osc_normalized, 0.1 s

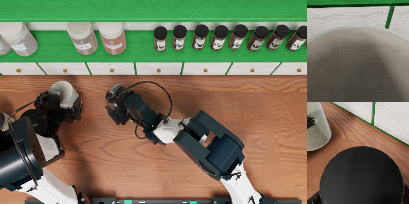R 364 174 47, 57 68 -45, 77 -64 1, 71. L 374 344 66, 93 -15 -33, -15 -99 1, 102. Camera 31 32 906, 36 0 -93, 0 -100 0

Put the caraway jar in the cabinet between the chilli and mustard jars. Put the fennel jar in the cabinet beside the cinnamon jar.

[0.000, 0.000, 0.000, 0.000, 0.000, 0.000, 0.38, 0.000, 0.000, 0.000, 0.000, 0.000, 0.000, -0.31]
